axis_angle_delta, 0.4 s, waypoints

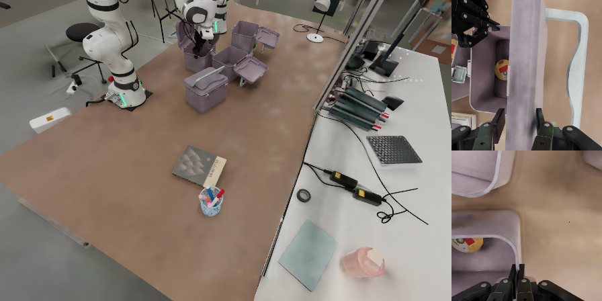R 172 -102 122, -25 -4 -97, 13 -99 0, 5. L 39 40 264, 20 -5 -98, -96 -19 -19, 42. Camera 855 -1161 849, -21 55 -81, 89 45 8

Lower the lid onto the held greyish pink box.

right position: 0.0 0.0 0.0; gripper: 0.0
left position: 0.1 0.5 -0.1; rotation: -0.67 0.68 -0.30 1.7; gripper: 4.2
